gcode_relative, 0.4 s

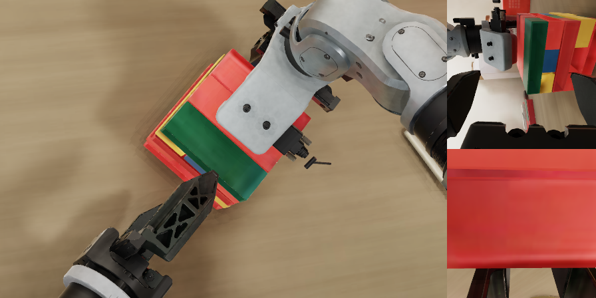R 336 -13 37, 8 -4 -100, 46 89 0, 27. L 196 56 96, 86 -46 -21, -19 9 -98, 82. Camera 101 194 703, 22 -25 -94, 20 -93 29

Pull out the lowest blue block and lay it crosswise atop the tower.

T1 G91 G1 X11.9 Y-5.4 Z1.2 A0.0 B-1.0 C-0.6 S40.7
T2 G91 G1 X0.0 Y0.0 Z0.0 A0.0 B0.0 C0.0 S81.8
